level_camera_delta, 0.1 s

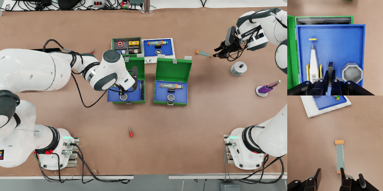R 459 951 645, -52 84 18, 33 0 95, 41. L -129 931 381, 2 100 -1, 2 -1 -100, 9. Camera 1034, -1 94 35, 100 1 0

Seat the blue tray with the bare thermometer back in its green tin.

R490529530501500503501 L507511512501501500491
